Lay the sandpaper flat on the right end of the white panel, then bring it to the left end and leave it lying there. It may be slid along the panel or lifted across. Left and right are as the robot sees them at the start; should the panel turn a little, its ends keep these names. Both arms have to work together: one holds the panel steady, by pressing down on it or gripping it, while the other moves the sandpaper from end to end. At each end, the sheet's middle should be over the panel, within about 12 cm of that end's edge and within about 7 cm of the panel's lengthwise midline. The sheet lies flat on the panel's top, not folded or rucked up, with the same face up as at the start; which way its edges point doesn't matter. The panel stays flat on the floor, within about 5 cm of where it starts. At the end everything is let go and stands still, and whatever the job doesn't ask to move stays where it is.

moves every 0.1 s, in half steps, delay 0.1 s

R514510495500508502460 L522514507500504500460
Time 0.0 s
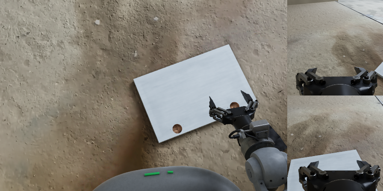C574 R559762323484559580598501519097e590705175 L394719317527557578594500467096e395676172

R531522488500518506460 L543528513500508500460
R539534481497524508460 L559538516498512500460
R541534481497526508471e503492488 L561538518498512502460e477484521
R539532483497526508483e516492493 L559538518498512502460e474482524
R535536482496520506492 L561542514498512502469
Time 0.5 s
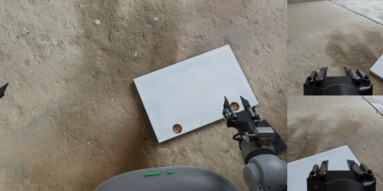C574 R568768320496558581600507500042e587704172 L406727321533558575591501459028e393676176

R533536482494522506500 L561542516498512500485
R537534484494524506500 L559540518498512500495
R533532484493524508500e508500505 L557540518500512502500
R535532484493526508500e523500510 L559542518500512502500e486500537
R529530488494520506500 L557544516498510500500e485502539
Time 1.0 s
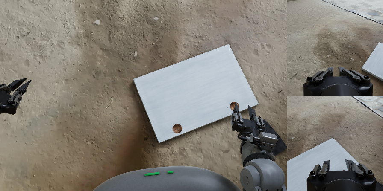C574 R577776315510563577596513477040e585705172 L423738326541558570586501449013e390678185

R525530490494520506500 L555544516498510500500
R529530490492524505500e497510516 L557544516498512502500
R527530490490524505500e511510521 L555542518498512502500
R523528491490520505500 L555542518498510500500
R525530492490520505500 L557546516498510500500
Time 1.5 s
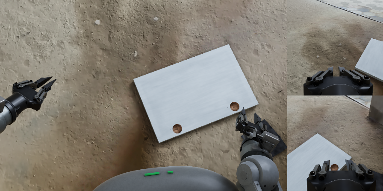C574 R583783313520569569590514459040e585707175 L436747330546560566581501442013e390682194

R525530490490522505500e502512524 L557544516498512500500
R525530492488522505500e514512529 L557544516498512500500
R522528493488518505500 L555546518500510500500
R520528493488520505500 L557546516498510500500
R523530489486522505500e506514534 L555546516498510500500
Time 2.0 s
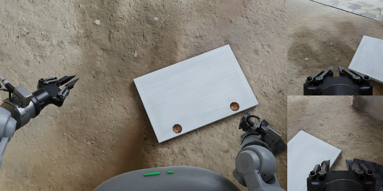C574 R590791309529578555578513439040e584711182 L452759335553560560574501433013e395691204

R518530493486520507500e519514541 L555546518498512500500
R522526495486516503500 L555548514498512500500
R520530493486518503500 L553548517498510502500
R518532493484520505500e511512545 L553550515498510502500
R516530493484518507500e525510550 L553546515498510500500
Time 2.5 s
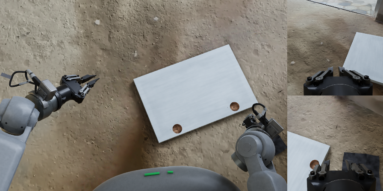C574 R593798307533586539567508426040e583714190 L465769338557561554568501427013e401697213

R522526497484514503500 L551550515498510500500
R520530493482516503500 L551550515498512502500
R516530493482518505500e507510551 L551552513498512502500
R508518497490512505500e524502534 L549552515498510500500
R510504501 L549554513498510500500
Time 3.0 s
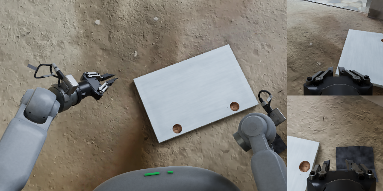C574 R597804306533591523557500418040e586716201 L479782343563562547560501420013e411703226

R504502498 L547554513498510502500
L547554513498510502500
Re526494506 L547556513498512502500
Re530492506 L541554511496510502500
R506498502 L524536508496506502500
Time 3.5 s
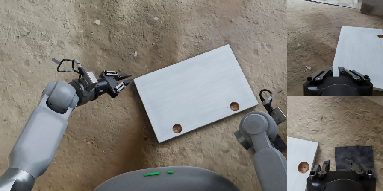C574 R597804306533591523557500418040e589716202 L491793346566563541552501415013e420706235

L518532505498504502500
L518530507500504500500
L522530503498506500500
Re524494506 L512526503
Re524494506 L510520505
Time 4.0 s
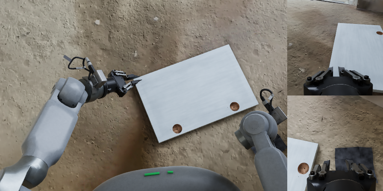C574 R597804306533591523557500418040e591715203 L496800348568563538549500413013e427707243

L510516501500502500500
L510514501
L508514503500504502500
L510514503
L508512503
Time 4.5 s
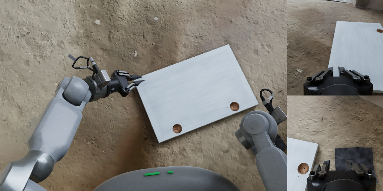C574 R597804306533591523557500418040e593715203 L498802348568563536547500412013e430707245

L504510500
Re512496503 L500504500
Re512496503
hold
hold
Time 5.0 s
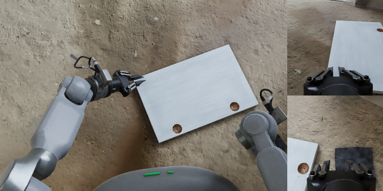C574 R598804306533591523557500418040e594714204 L499803348568564536547500412013e432707247

hold
R498514498 L502514502
R496528496 L504528504
R496536496 L504532500
R494534498 L498528498
R496530498 L496520500
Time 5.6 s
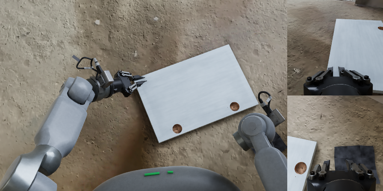C574 R598810305534591523557500418040e594715204 L499808349568564536547500412013e435707249

R496524498 L498516500
R496516498 L500512500
R496514500 L500512498
R496514502e511498509 L500514500
R496516502e513498511 L500518500e513492521
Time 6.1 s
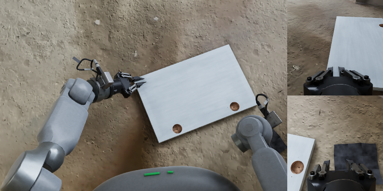C574 R597815305533592523556500417040e593715206 L499811349568564536547500412013e437707252

R500510502 L500514498
R502508498 L498512496
R500506500 L500510498
R500504500502500500460 L500506500
R500502502502500500460
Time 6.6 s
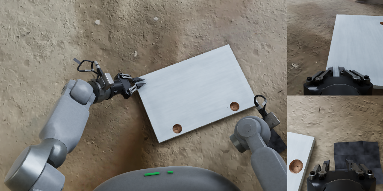C574 R597817305533591523557500418029e594715207 L499813349568564536547500412013e439706254

R500502500500500498471
R500502498500500498491
R498500500500500500492
R496500500500500502492
R498500500500500500492
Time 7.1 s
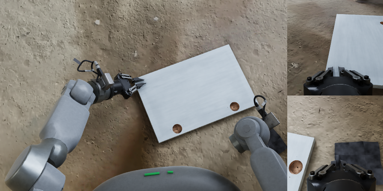C574 R597817305534591523557500418009e594715207 L499813349568564536547500412013e439706254

hold
hold
hold
hold
R498476504504500502492 L502502500
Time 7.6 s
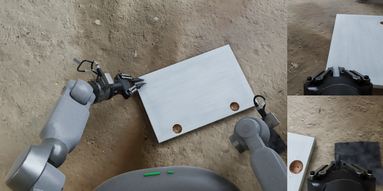C574 R597817305534591523557500418009e595714206 L499813349568564536547500412013e439706254

R495450508506498506492
R499432516510494507492 L500504500
R504424524512492505492
R503430520510494505492 L498504500
R502430526510492505492 L498504498
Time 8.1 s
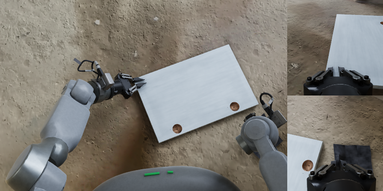C574 R595803308528591531560509420009e599712202 L499813349568563536547500412012e440706255

R500430532510490507492 L498506498
R502428536510490505492 L500506498
R504452524506494502492 L498506496
R498458528504496502492 L498506496
R493452540504494502492e497506520 L498506496e497496508
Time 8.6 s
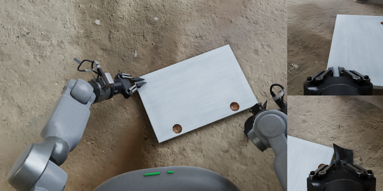C574 R593790314521591537565515425009e603710202 L499813350568563537547501412012e440705255

R492438558508494505492 L498506496
R494462536506498504492 L496506494
R483484539 L496506494
R471498552502498500492 L496506494
R460498564 L496506494
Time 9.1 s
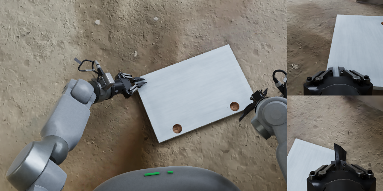C574 R589781328518589541566520428009e600713211 L500813350568563537547501412012e440705256

R456510553 L496504494
R451518551 L496504494
R447524551496500500492 L496506494
R466516530 L496504496
R468520530 L496504496
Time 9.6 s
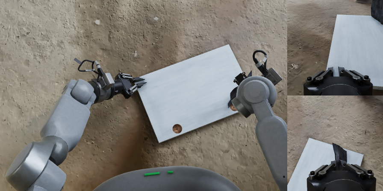C574 R579785339519590540567519428009e592716224 L500813350568563537547501412012e439705256

R465532538498500498492 L496504496
R451536551496500498492 L496504496
R466524528e489496547 L496504496e499494508
R470530524496500498492e495492544 L496504496e497494508
R476544530496498496492 L496504496
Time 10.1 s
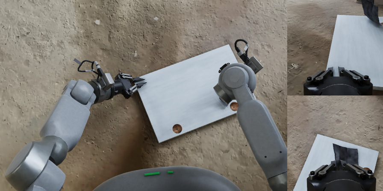C574 R571791347520590538567516427009e586716235 L500813350568563537547500412012e439705256

R465550542496498496492 L498504498
R474534522 L498504498
R477536517 L498504498
R483542517498500498492e493488540 L498504498
R481544517e493486546 L498504498
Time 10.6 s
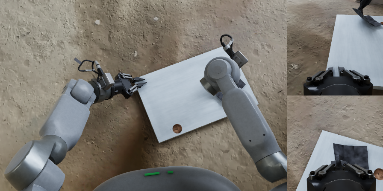C574 R564801354521590537567514427009e582714244 L500813350568563536547501412012e439704256

R491532513496498496492 L498504498
R495530508 L496504498
R491524509 L498504498
R494522506 L498504498
R496518504e507490522 L498504498
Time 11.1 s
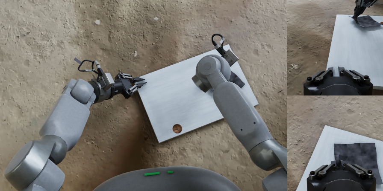C574 R562808357522591536568512427009e579712251 L500813350568563536547501412012e439704256

R496514504498500498492e508488525 L498504498
R506512506 L498504498
R504514504 L498504498
R498514504 L496504498
R498506504 L498504498
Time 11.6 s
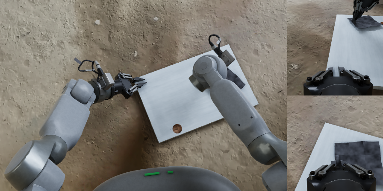C574 R561811358523591535568511427009e579711254 L500813350568563536547501412012e439704256

Re507494509 L498504498
Re509494509 L498504498
R506498502 L496504498
R508500501 L498504498
R506500500 L498504498
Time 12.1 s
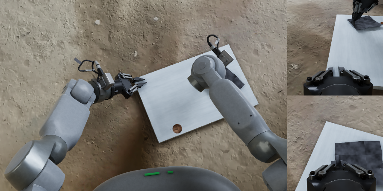C574 R560811358523591535568511428009e580710256 L500813350568563536547501412012e439704256

R506500500 L496504498
L498504498
L498504498
L498504498
L498504498
L498504498
L498504498
R482500495502500502492 L498506498
R465498488504500504492 L498506498
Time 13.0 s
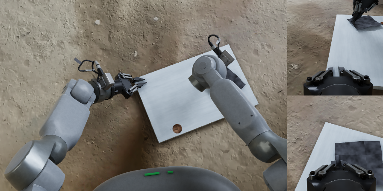C574 R560811358523590536567512427009e579711254 L500813350568563536546501411012e439704257

R441500476506500506492 L496506498
R426500469507500509492 L498506496
R441502476506498506492 L498506496
R441500478508498507492e505504488 L498506496
R435498478510500507492e505504486 L498506496
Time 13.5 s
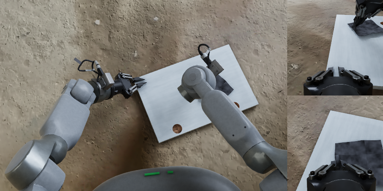C574 R548811353518589541566520427009e578713249 L500814350569563536546501411011e439704257

R436500472508496505492 L498506496
R436502470506498506492 L498506496
R426498471507498509492 L498506496
R430498471507498509492 L498506496e501496508
R430500469507498509492e493504488 L498506496e499496508
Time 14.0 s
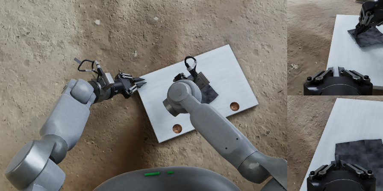C574 R533811347513587547565528430009e577715245 L500813350569563537547500412011e439704257

R434500474507500509492e494502496 L498506496
R439500476506498506492 L498506496
R459500483 L498506496
R463500484504498504492 L498506496
R467498488e502498504 L498506496
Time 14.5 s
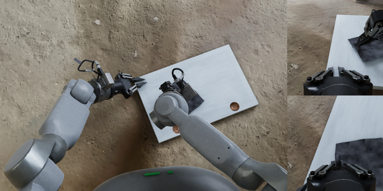C574 R522810343509585552563535431009e575716243 L500813350568563536547500412011e438704257

R467502482502498502492e503496508 L498506496
R476498492504498500492 L498506496
R484500493 L498506496
R484500493502498502492 L498506496
R481502491e505496510 L498506496
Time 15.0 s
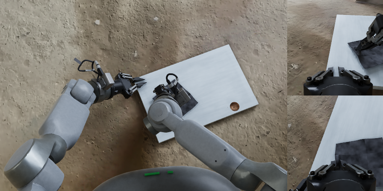C574 R516810341507584554563538432009e575716244 L500814350568563536547500412011e438704257

R483502489e507494514 L498506496
R486498495502498500492 L498506496
R490500495 L498506496
R494500498 L498506496
R496502496 L498506496
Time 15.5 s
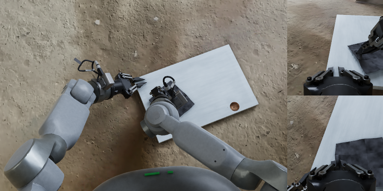C574 R514810339506584554563539433009e575715245 L500814350568563536547500412011e438704257

R496502496 L498506496
R496502496 L498506496
R496502496 L498506496
R496500498 L498506496
L498506496
L498506496
L498506496
L498506496
L498506496
L498506496
L498506496
R500500500500500500516 L498506496
R500500500500500500516 L498506496
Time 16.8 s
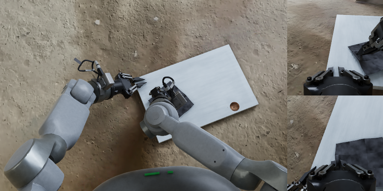C574 R513810339506584554563539433015e575715245 L500813350568563536547500412011e438704257

R500500500500500500513 L498506496
L498506496
L498506496
L498506496
L498506496
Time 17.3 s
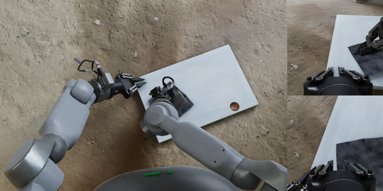C574 R513810339506584554563539433023e576715245 L500813350568563536547500412011e435704255

R500480498 L494484496
R500458496 L490460493
R501426482 L473426486
R506410466 L471392488504502494500
R502440476 L488420497504502494500
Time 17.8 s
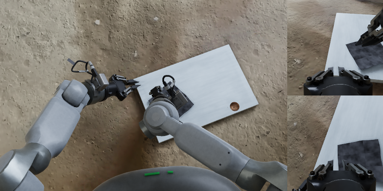C574 R513798334507584553563538432023e579715244 L491805345566566535547499412012e426703250

R500478496 L512456507504502494500
R506500500 L524482506502502494500
R506502500 L512488507
R506502500 L509488509
R506502500 L511486509
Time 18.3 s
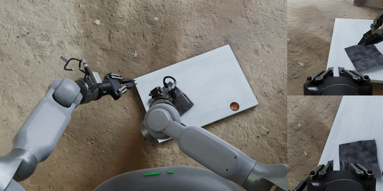C574 R513795334506584554563539433023e582715243 L491801345568565535546499411012e419702246

R504502500 L510490507
L506494504
L502496502
hold
hold
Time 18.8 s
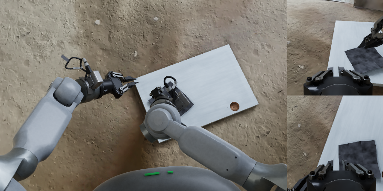C574 R513795334506584554563539433023e583715243 L493800346569564535546499411012e420702247

hold
hold
hold
hold
hold
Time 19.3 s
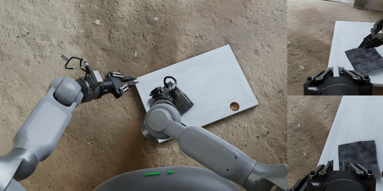C574 R513795334506584554563539433023e583715243 L493799346569564535546500411012e420702247

hold
hold
hold
hold
hold
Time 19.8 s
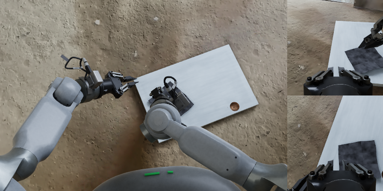C574 R513795334506584554563539433023e583715243 L492800346569564535546500411012e419702247

hold
hold
hold
hold
hold
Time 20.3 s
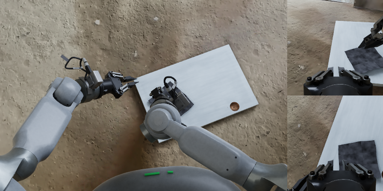C574 R513795334506584554563539433023e583715243 L492800346569564535546499411012e419702247

done
